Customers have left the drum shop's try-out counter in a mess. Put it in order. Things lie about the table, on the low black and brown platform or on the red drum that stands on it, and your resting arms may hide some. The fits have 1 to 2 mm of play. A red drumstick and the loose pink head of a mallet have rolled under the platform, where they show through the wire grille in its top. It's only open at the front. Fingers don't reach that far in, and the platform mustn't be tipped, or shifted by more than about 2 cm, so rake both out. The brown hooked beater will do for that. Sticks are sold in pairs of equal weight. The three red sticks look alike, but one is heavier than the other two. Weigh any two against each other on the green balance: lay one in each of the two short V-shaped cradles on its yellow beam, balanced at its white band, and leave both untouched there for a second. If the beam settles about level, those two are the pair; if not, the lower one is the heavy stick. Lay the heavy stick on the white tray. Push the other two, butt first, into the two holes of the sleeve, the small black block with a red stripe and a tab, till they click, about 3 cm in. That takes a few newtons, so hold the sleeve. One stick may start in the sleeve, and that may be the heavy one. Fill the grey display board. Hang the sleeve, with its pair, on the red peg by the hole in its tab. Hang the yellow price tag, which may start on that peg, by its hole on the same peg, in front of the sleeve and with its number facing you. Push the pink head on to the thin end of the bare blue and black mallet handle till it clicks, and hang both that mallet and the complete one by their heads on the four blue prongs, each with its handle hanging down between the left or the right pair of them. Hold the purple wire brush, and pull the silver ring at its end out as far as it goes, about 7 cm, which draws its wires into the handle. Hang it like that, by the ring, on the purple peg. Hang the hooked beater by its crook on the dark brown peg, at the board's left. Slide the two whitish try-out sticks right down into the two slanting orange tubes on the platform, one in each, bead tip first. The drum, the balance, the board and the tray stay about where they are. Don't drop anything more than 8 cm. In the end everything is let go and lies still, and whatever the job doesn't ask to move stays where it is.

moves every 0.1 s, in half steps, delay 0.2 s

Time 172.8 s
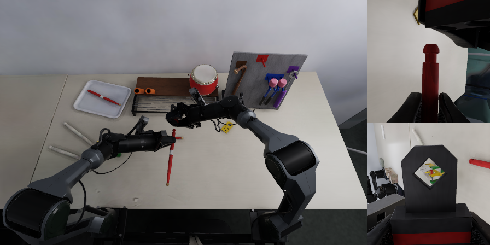C563 R484664336409542499542591499056 L488668319583549526550414501012

L508488501
L506490500
L506490500
L506490500
L507490499
L507490499
L507490499
L507490499
L507490499
L506490500
L506490500
L506490500
L506490500
L506490500
L506492500
L506494498
L505496496
L505498496
L505498496
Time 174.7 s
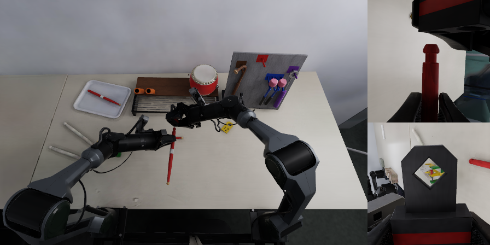C563 R484664336409542499542591499056 L489667319584548526550413501012

L505498496
L504498499507496499490
L507496502514488498490
L504498502513488500490
L498502501508490501490
L496504501504494502490
L496504498
